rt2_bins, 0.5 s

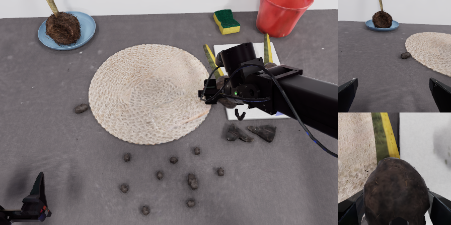R 469 -169 77, 60 -1 -80, 2 -100 2, 67. L 235 295 113, 97 -5 -24, -4 -100 6, 92. Camera 75 -4 602, 53 -1 -84, -3 -100 0

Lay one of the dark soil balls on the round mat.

0 125 173 130 130 128 198 111 128 128 128 128 128 128 1
